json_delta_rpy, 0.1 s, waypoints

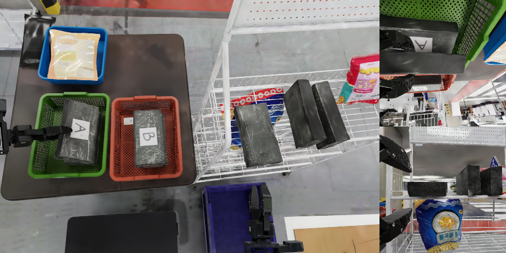R 241 -526 52, 100 -9 0, 0 0 -100, 80. L 463 135 -26, 23 -79 -57, -1 -58 81, 48. Camera 171 -218 867, 32 -10 -94, -5 -99 9

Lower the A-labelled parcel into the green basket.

{"right": {"position": {"x": 39.6, "y": -5.8, "z": 1.9}, "rotation": {"roll": 0.2, "pitch": -0.1, "yaw": 0.2}}, "left": {"position": {"x": -1.2, "y": 12.9, "z": -7.2}, "rotation": {"roll": -0.4, "pitch": 0.0, "yaw": 0.3}, "grip": 0.74}}
